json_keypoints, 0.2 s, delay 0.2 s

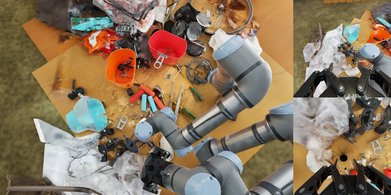R 433 143 88, 0 0 -100, 86 -51 0, 57. L 375 270 434, 49 0 -87, -4 -100 -2, 88. Camera 380 249 1213, 10 -29 -95, -95 -32 0
{"right": {"points": [433.1, 142.7, 207.5, 399.6, 162.1, 87.6, 465.8, 123.0, 87.4]}, "left": {"points": [316.1, 270.4, 538.7, 372.5, 216.2, 432.9, 376.7, 323.7, 434.9]}}

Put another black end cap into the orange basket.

{"right": {"points": [430.7, 144.4, 207.5, 396.6, 163.2, 87.6, 463.3, 124.5, 87.4]}}
